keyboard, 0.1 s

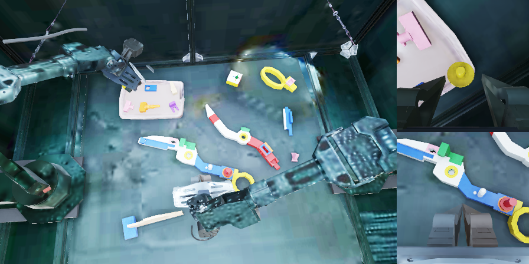R 0 724 146, -7 84 54, 99 0 13, 0. L -259 749 486, -2 96 26, -83 -16 54, 54. Camera 795, -1 93 37, 100 1 0

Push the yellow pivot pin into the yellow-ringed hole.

L> f2
